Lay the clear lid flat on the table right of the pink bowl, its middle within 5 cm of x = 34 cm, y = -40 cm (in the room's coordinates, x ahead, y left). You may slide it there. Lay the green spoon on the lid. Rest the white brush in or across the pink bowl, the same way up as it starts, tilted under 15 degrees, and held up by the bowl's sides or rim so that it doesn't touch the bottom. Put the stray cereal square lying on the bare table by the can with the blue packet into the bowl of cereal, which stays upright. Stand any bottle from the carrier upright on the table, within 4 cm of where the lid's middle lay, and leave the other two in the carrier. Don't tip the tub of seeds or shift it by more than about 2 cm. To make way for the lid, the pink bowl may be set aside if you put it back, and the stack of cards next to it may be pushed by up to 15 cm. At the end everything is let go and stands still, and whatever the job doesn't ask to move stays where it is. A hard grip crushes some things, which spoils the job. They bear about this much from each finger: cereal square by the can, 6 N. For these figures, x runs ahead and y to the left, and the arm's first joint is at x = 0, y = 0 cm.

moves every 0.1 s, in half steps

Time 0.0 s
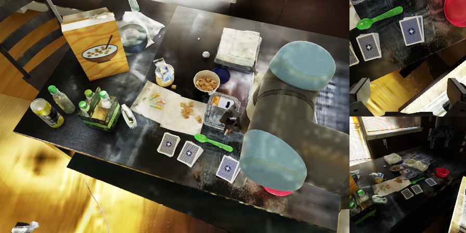C563 R544633298498600498574500432085

R500518517500512500460
R501534533500524500460
R500568564500548500460
R502588583500562500460
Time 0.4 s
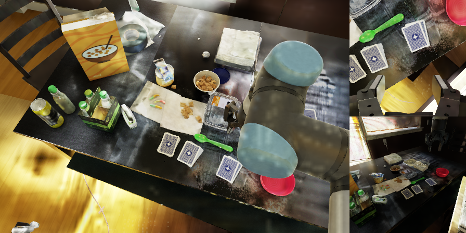C563 R544640306498600499559500419048

R500608599498574499460
R500610599498576499470
R500612599498576499484
R500612599500576500500
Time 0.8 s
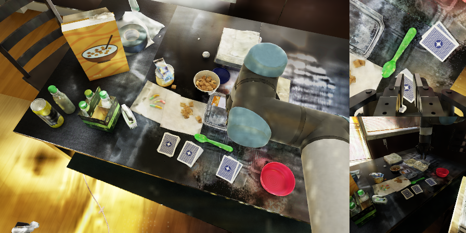C563 R545659325499600500514500401012

R501612597498574499500
R499610596500574497500
R499604576500558497500
R498600560500546500500
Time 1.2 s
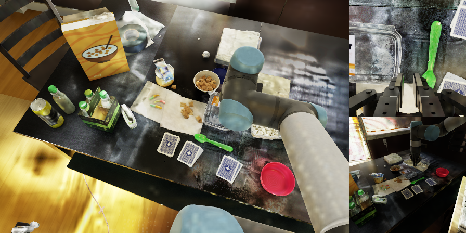C563 R546678341500600500472501404012

R500588534499522502500
R498580520499510502500
R496560505
R496546499
